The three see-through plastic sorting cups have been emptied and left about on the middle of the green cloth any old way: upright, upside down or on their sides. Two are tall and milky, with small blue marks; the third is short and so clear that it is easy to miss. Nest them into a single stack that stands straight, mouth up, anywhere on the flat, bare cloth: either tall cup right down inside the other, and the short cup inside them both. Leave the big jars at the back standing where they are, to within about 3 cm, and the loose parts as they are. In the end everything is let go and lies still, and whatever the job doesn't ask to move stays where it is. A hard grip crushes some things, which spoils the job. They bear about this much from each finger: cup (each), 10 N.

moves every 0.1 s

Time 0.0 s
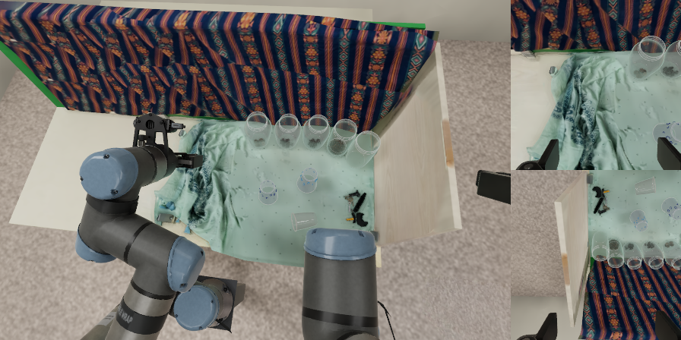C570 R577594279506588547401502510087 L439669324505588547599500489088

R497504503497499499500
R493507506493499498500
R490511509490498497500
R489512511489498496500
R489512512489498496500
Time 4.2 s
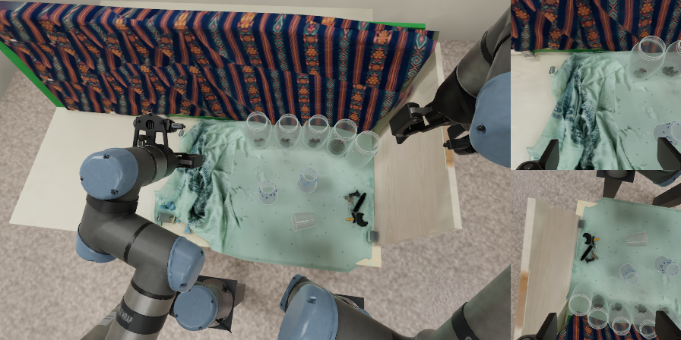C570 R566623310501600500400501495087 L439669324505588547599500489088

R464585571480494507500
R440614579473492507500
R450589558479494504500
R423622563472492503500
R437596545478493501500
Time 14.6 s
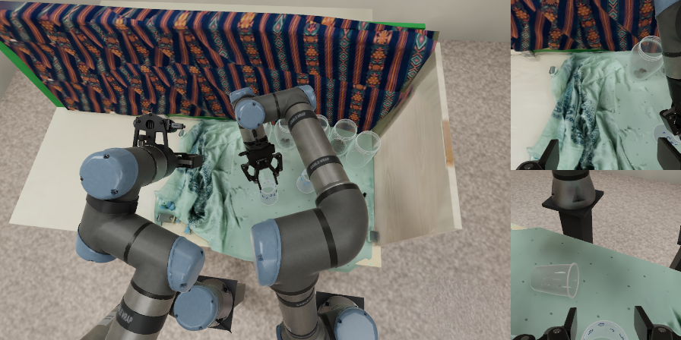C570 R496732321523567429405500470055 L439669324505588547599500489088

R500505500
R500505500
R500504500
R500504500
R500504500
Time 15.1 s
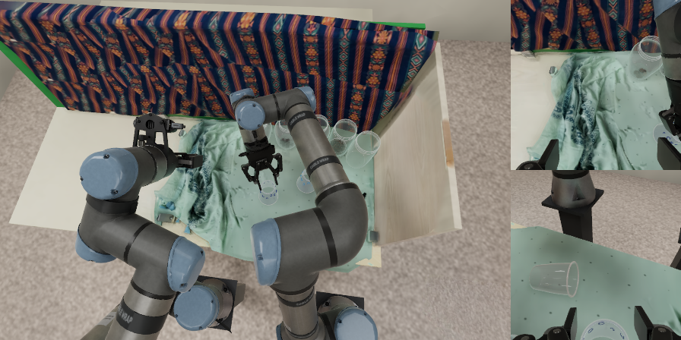C570 R496734321523567429405500470055 L439669324505588547599500489088

R500505500
R500505500
R500505500
R500505500
R500505500
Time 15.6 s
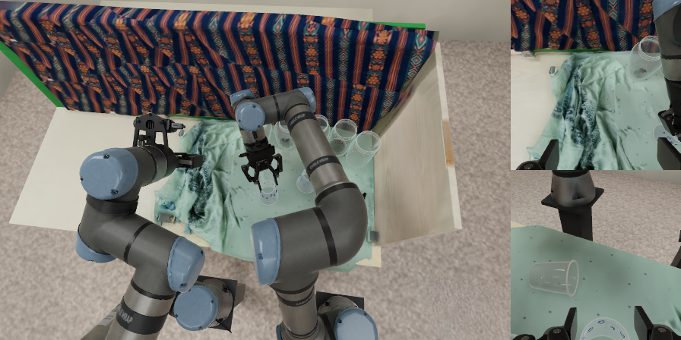C570 R496735321523567429405500470055 L439669324505588547599500489088

R500505499
R500505499
R500505499
R500505500
R500505500
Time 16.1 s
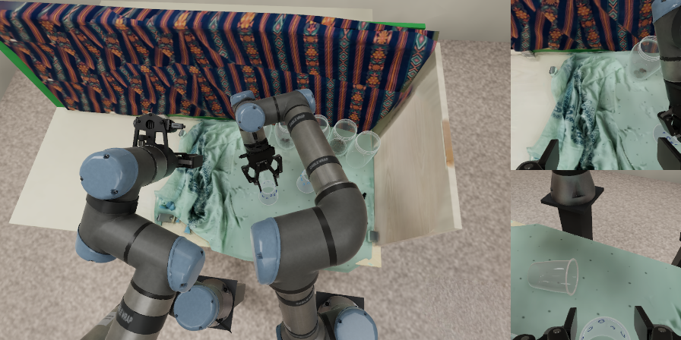C570 R496736321523567429405500470055 L439669324505588547599500489088

R500505500
R500505500
R500505500
R500504500
R500504500
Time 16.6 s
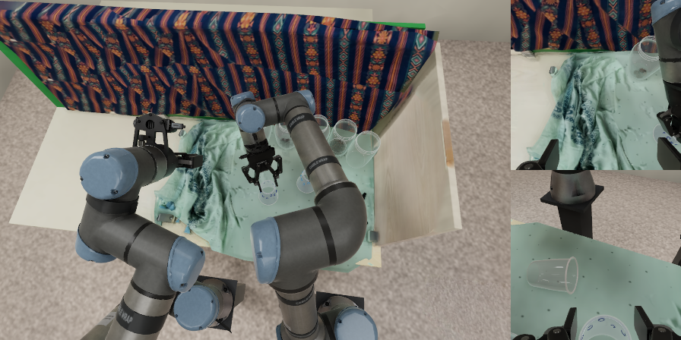C570 R496737321523567429405500470055 L439669324505588547599500489088

R500504500
R500505500
R500505500
R500505500
R500505500
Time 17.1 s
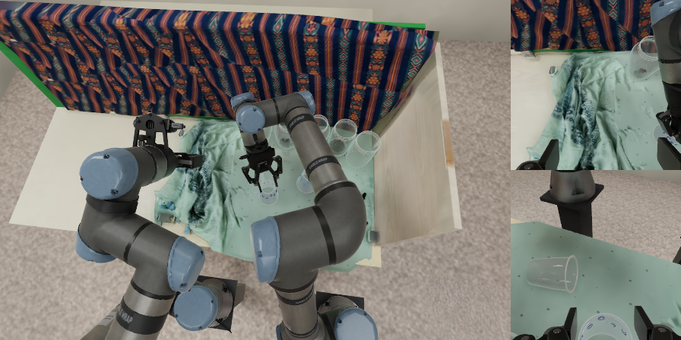C570 R496738321523567429405500470055 L439669324505588547599500489088

R500505500
R500505500
R500505500
R500505500
R500505500
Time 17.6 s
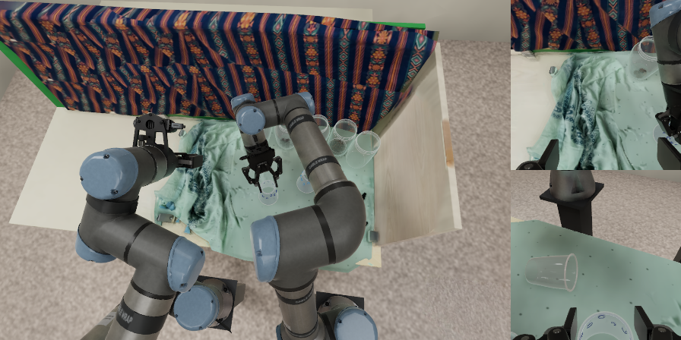C570 R496740321523567429405500470055 L439669324505588547599500489088

R500505500
R500505500
R500505500
R500505500
R500504500
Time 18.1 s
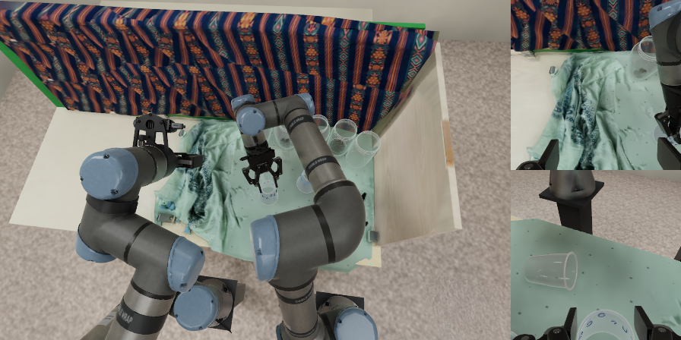C570 R496741321523567429405500470055 L439669324505588547599500489088

R500504500
R500504500
R500505500
R500505500
R500505500
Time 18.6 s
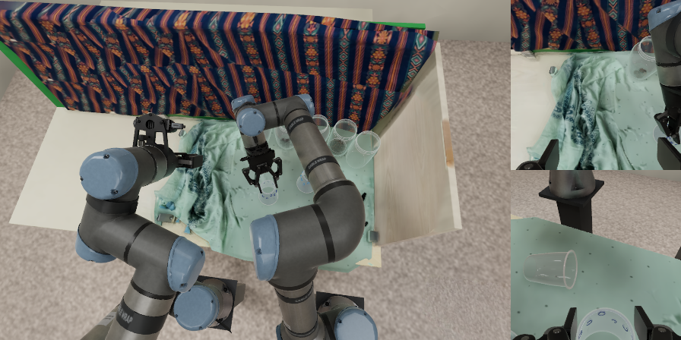C570 R496742321523567429405500470055 L439669324505588547599500489088

R500505500
R500505500
R500505500
R500505500
R500505500
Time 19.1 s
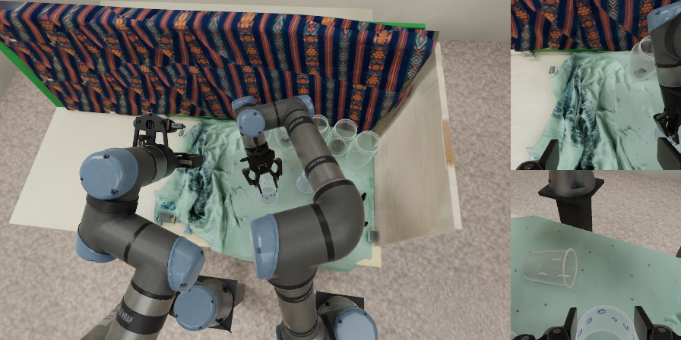C570 R496743321523567429405500470055 L439669324505588547599500489088

R500505500
R500505499
R500505499
R500505500
R500505500
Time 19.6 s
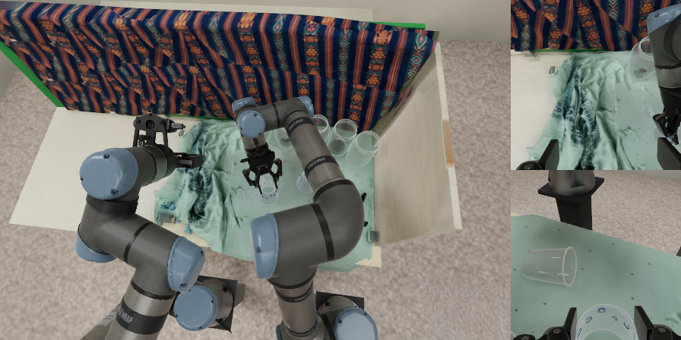C570 R496744321523567429405500470055 L439669324505588547599500489088

R500504500
R500504500
R500504500
R500504500
R500504500
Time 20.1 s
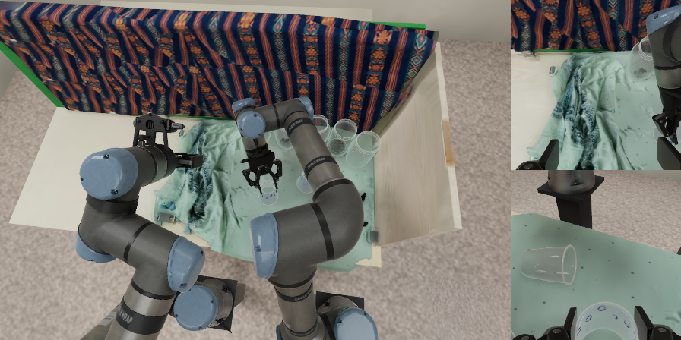C570 R496746321523567429405500470055 L439669324505588547599500489088

R500504500
R500504500
R500504500
R500504500
R500504500
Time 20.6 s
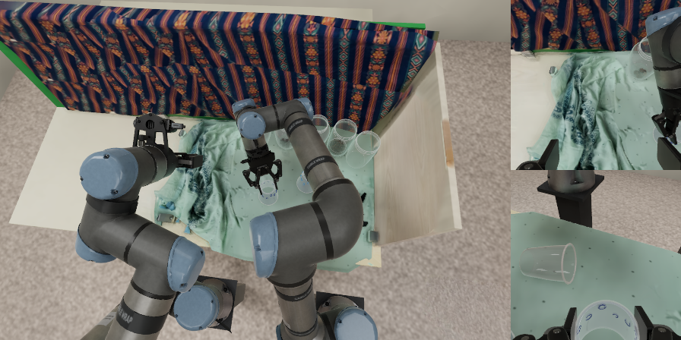C570 R496746321523567429405500470055 L439669324505588547599500489088

R500504500
R500505500
R500505500
R500500500
R500500500
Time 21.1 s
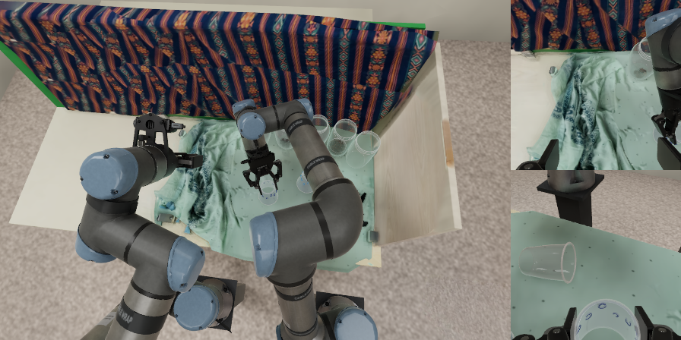C570 R496747321523567429405500470055 L439669324505588547599500489088

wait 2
R500498500
R500496500
R500494500
R500493500
R500491501
R500491501
R500493501
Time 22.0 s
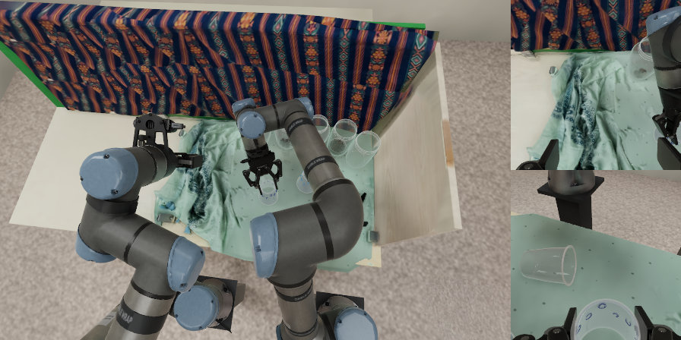C570 R496745320523566429405500470055 L439669324505588547599500489088

R500495501
R500497501
R500498501
hold
hold
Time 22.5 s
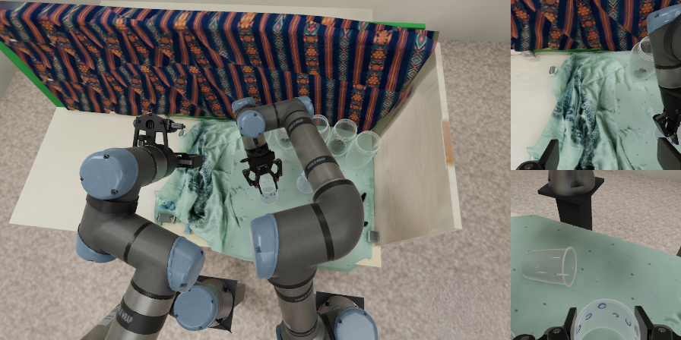C570 R496744321523567429405500470055 L439669324505588547599500489088

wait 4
R500488500
R500476500
R500464499501500500500
R499457498503500500500
R498469493510501500500
R497482489517501499500
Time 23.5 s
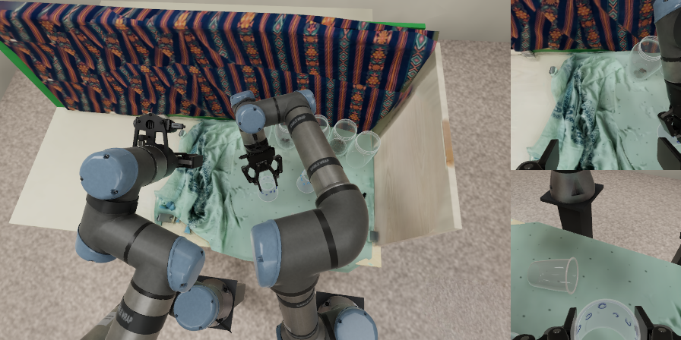C570 R496735320522569431405501470055 L439669324505588547599500489088

R496493489517501499500
R496503486520501499500
R495509485523501499500
R496509486520501499500
R496512485522501499500
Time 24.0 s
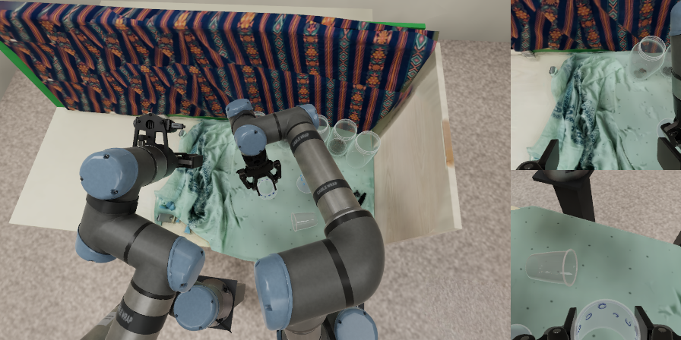C570 R495735317523582447404508472055 L439669324505588547599500489088

R495513485523502499500
R496512486520501500500
R496513486521502500500
R496514485522502501500
R496514486521502501500
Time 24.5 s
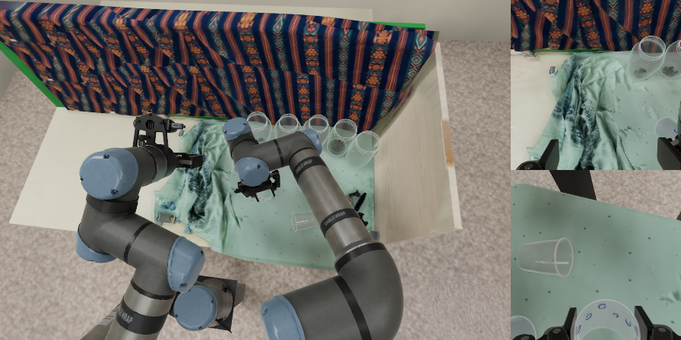C570 R493739313522592466404514477055 L439669324505588547599500489088

R495515486522502501500
R495516485523502501500
R495515486521502501500
R496516485522503502500
R496516485522503502500
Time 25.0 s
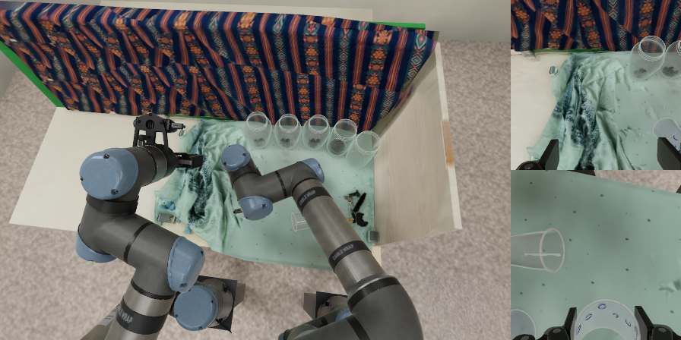C570 R492743309520597488403518483055 L439669324505588547599500489088

R496515486521503502500
R496516485522502503500
R495517485522502503500
R496516486521502504500
R495517485522502504500
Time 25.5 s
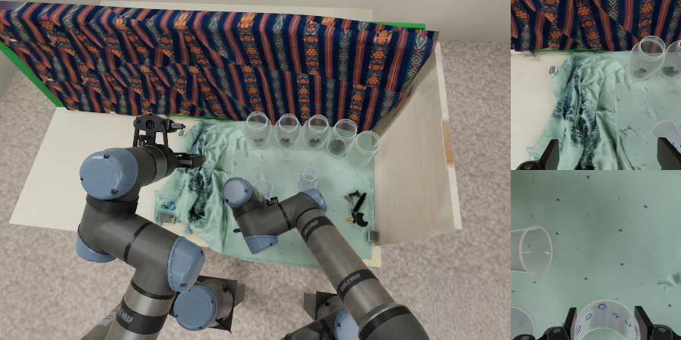C570 R491748305518598510402519489055 L439669324505588547599500489088

R496517485522503504500
R496517485521503504500
R496517485521503505500
R496517485522502505500
R496517485521502505500
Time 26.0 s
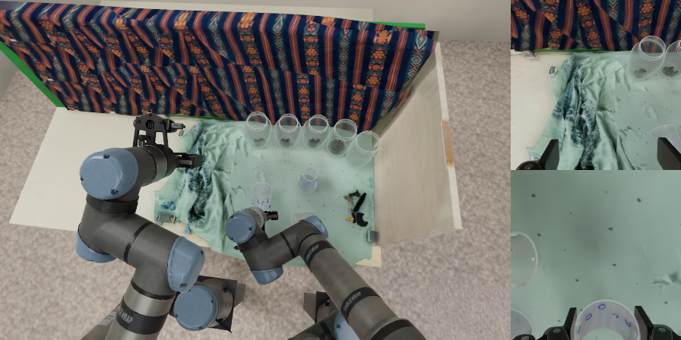C570 R489753301514594531401516496055 L439669324505588547599500489088

R496517485521502505500
R496518486520502505500
R497518486518502505500
R497516488516501505500
R498515488514501504500
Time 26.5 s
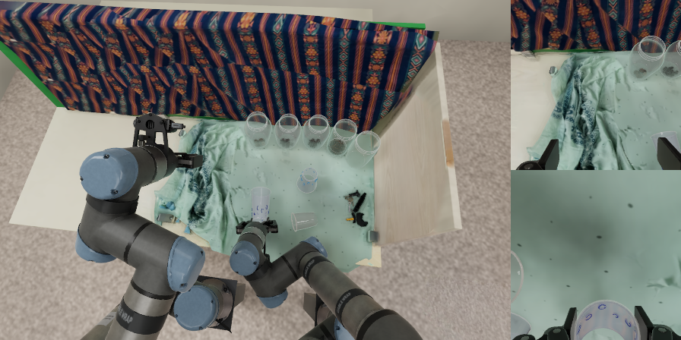C570 R488758298510586550401511501055 L439669324505588547599500489088

R498514489513501504500
R498513490512501504500
R498512491511501503500
R499511492510501503500
R499510492509500503500
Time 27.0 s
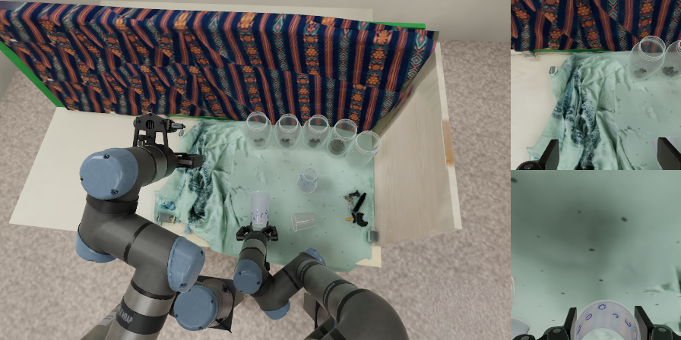C570 R487761295507580560400507503055 L439669324505588547599500489088

R499508493507500502500
R499508494507500502500
R499507494506500502500
R500507495506500502500
R500507495505500502500
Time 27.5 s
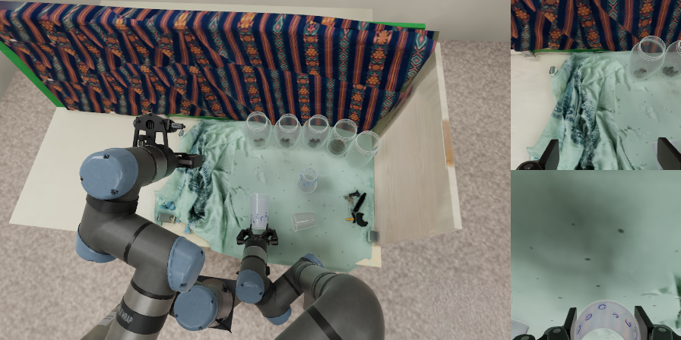C570 R486763294505575565400504503055 L439669324505588547599500489088

R500506495505500501500
R500506495504501501500
R500505496504501501500
R500505496503501501500
R500505496503500501500
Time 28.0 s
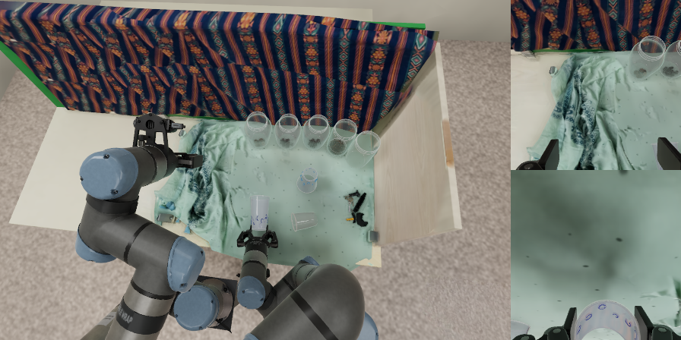C570 R486764293504572569400502504055 L439669324505588547599500489088

R500505496503500501500
R500505496503500501500
R500505496503500501500
R500504497503500501500
R500504497503500501500
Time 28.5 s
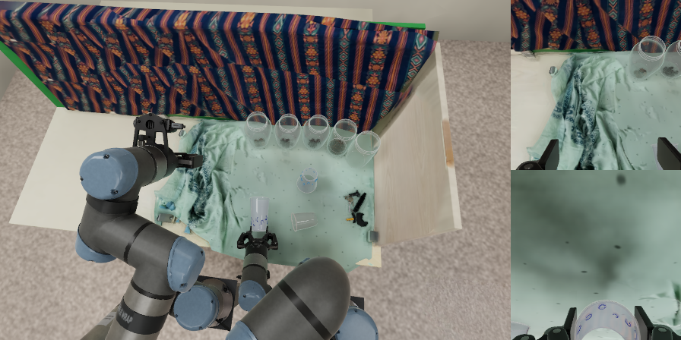C570 R486765292504570572400501504055 L439669324505588547599500489088

R500504497503500501500
R500504497503500500500
R500504497
R500503497
R501503498
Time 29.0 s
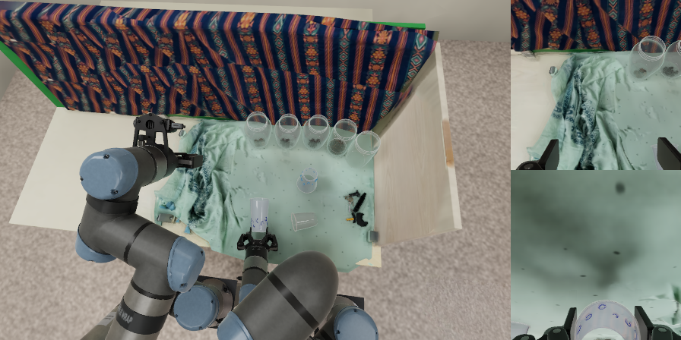C570 R486766292503568574400500504055 L439669324505588547599500489088

R501502498
R501502499
hold
hold
hold
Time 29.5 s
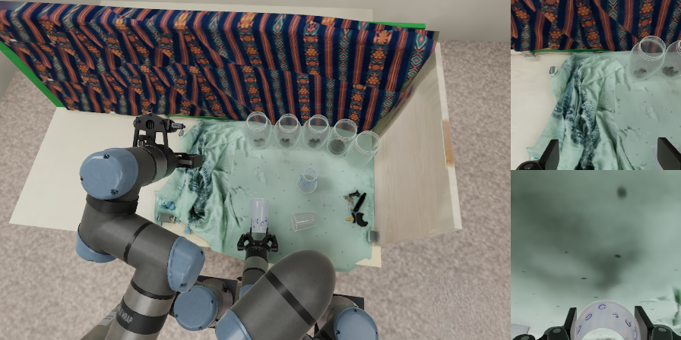C570 R486767291503567574400500504055 L439669324505588547599500489088

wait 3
R500500500
R500501500
R500502500
R499503500
R499503500
R499503500
R499503500
R499503500
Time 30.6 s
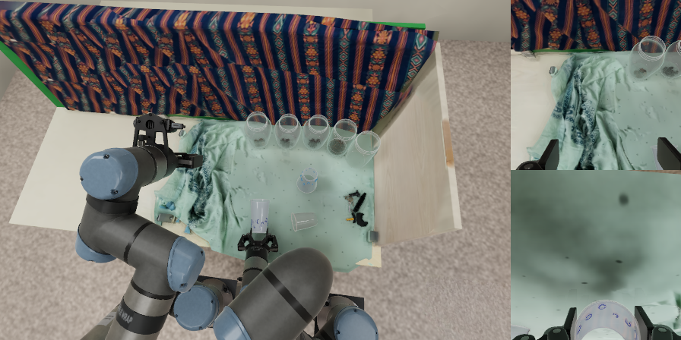C570 R486768291504568574400501504055 L439669324505588547599500489088

R500503501
R500503501
R500503501
R500503501
R500503501
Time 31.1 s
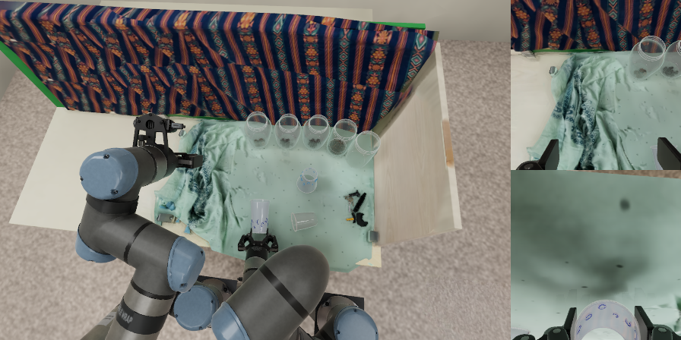C570 R486769291503568574400501504055 L439669324505588547599500489088

R499504501
R499503501
R499503501
R499503501
R499503500
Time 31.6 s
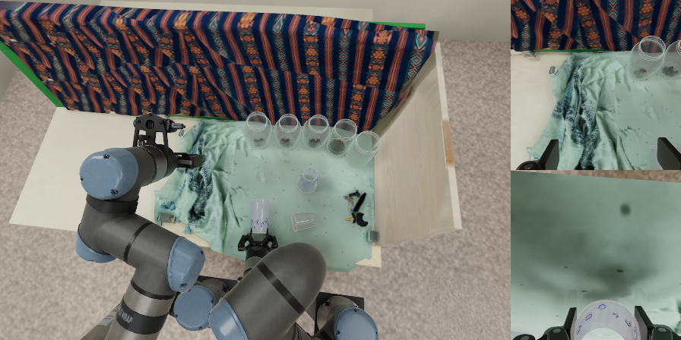C570 R486770291504568574400501504055 L439669324505588547599500489088

R500503500
R500504500
R500503501
R500503501
R499503501
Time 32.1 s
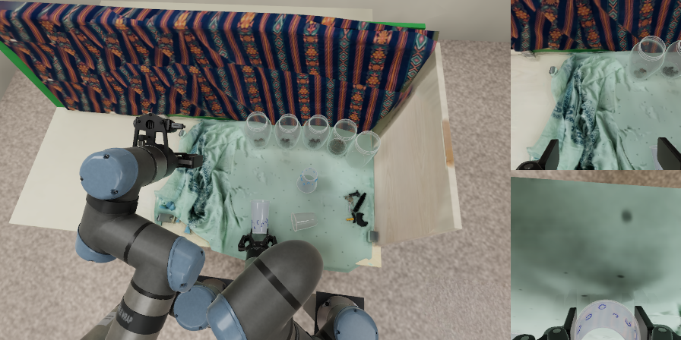C570 R486771291503568574400501504055 L439669324505588547599500489088

R499503501
R499502501
hold
hold
R500500500
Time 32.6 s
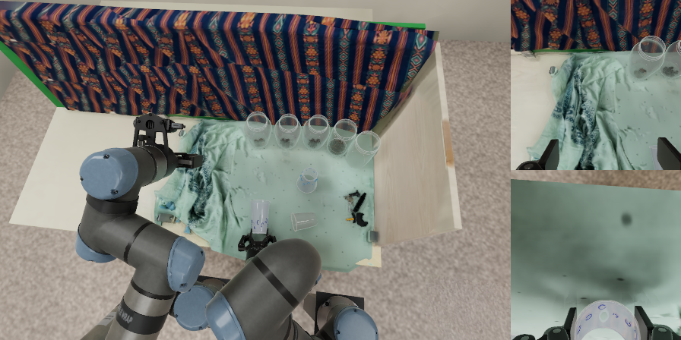C570 R486771291503568574400500504055 L439669324505588547599500489088

hold
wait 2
R500500500500500500532
R500500500500500500532
R500500500500500500532
R500499500500500500532
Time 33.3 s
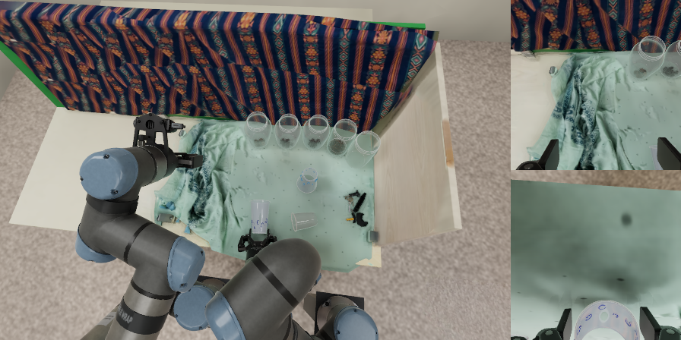C570 R486771291503567574400500504072 L439669324505588547599500489088

R500487496500500500524
R500475492500500500507
R500463488
R500456485
R500464487
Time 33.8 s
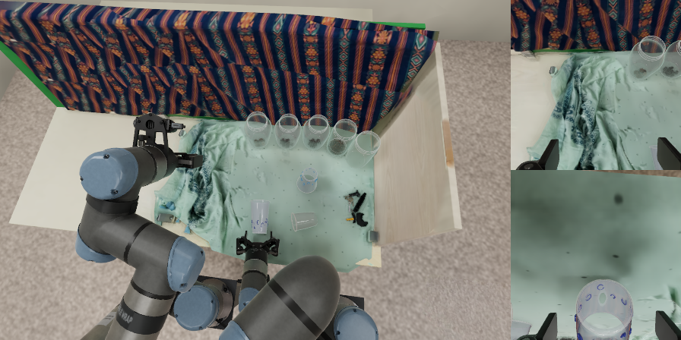C570 R485764289503567574400500504087 L439669324505588547599500489088

R500475491
R501485494
R501493497
R501497498
hold
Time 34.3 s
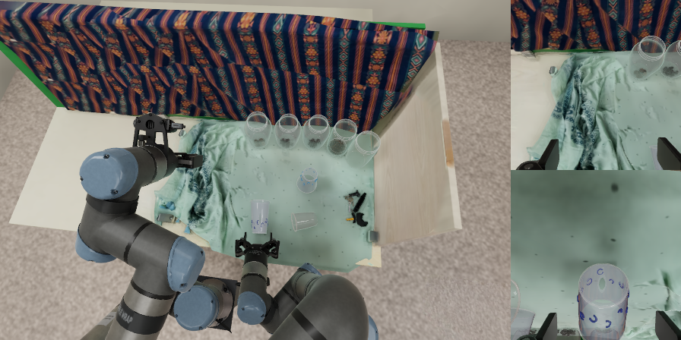C570 R486759287503567574400500504087 L439669324505588547599500489088

hold
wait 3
R502498507500501500500
R510493523499504500500
R524485546499509500500
R542475571499514501500
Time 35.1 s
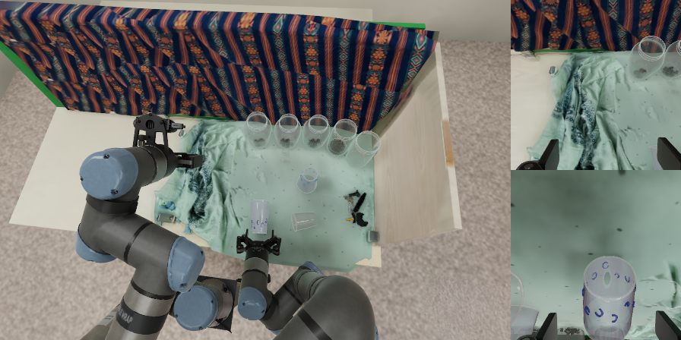C570 R488758292506568573400501507087 L439669324505588547599500489088

R564464591499518501500
R585454601500521501500
R573462580500517500500
R584457577501517500500
R590456568501516500500
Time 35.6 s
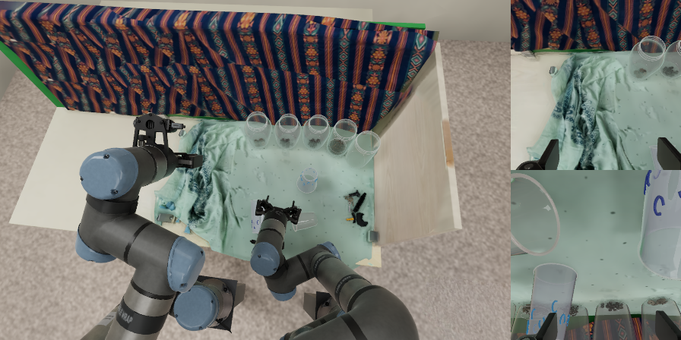C570 R509746317519568571403500526087 L439669324505588547599500489088

R591456560502516500500
R578462547502513500500
R556473531501509500500
R534483518501505500500
R518490510
